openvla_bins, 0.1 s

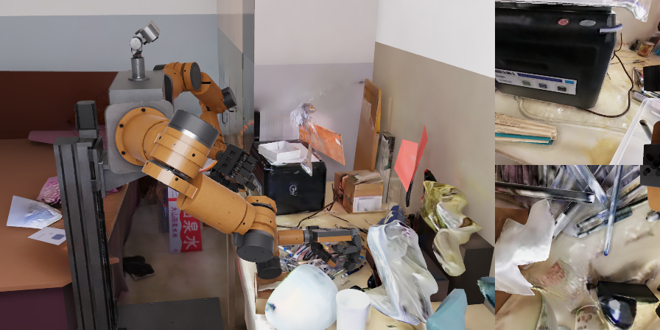R 327 347 1767, 13 97 20, -90 3 43, 31, tips -98 -79 144, -92 -109 149, -67 -124 144, -37 -90 43, -19 -109 34. L 12 96 2115, 58 69 43, 76 -26 -60, 4, tips -101 84 139, -90 103 136, -48 93 126, -37 90 42, -18 109 35. Camera 984, 0 -94 -34

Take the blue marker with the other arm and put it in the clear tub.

128 128 128 128 128 128 51 128 128 128 128 128 128 128 128 128 128 128 128 128 128 128 129 132 130 133 124 132 5 128 128 128 128 128 128 128 128 128 128 128 128 128 128 128
